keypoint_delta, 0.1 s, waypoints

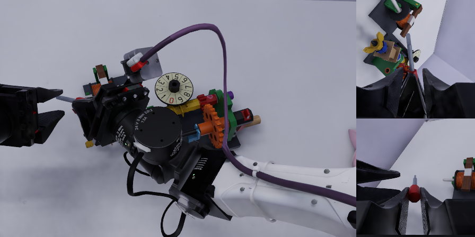R -124 508 296, -67 8 73, 67 49 56, 15. L -174 502 289, 19 65 73, 0 -75 67, 29. Camera 706, 5 88 47, 100 -5 0

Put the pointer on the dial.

R500499500511510508491495491 L500500501499496504499503499
